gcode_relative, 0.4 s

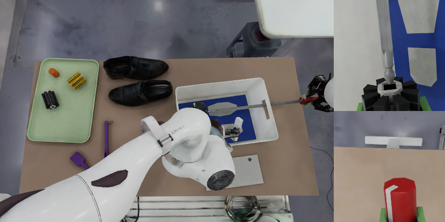R 519 -547 102, 0 4 -100, -99 -11 0, 29. L 479 -118 97, 67 3 -74, -74 -7 -67, 49. Camera 305 3 847, 23 -1 -97, -2 -100 0

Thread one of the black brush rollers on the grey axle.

T1 G91 G1 X-0.1 Y0.0 Z0.0 A0.0 B0.0 C0.0 S0.0
T2 G91 G1 X1.3 Y-9.2 Z-0.3 A0.0 B0.0 C0.0 S9.8
